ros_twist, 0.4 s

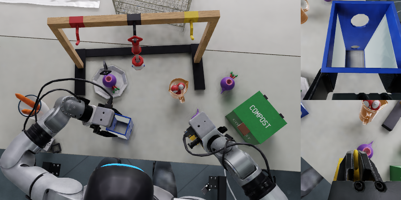R 224 -163 99, 47 38 -80, 68 -73 5, 6. L 210 71 67, -14 -75 -64, -98 19 0, 54. Camera 86 -43 927, 24 2 -97, 10 -100 0

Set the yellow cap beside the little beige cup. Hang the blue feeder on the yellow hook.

right_twist: {linear: {x: -0.014, y: 0.048, z: 0.017}, angular: {x: 0.39, y: -0.56, z: -0.25}}
right_gripper: {position: 0.000}
left_twist: {linear: {x: 0.000, y: 0.002, z: 0.008}, angular: {x: 0.00, y: 0.01, z: 0.00}}
left_gripper: {position: 0.014}
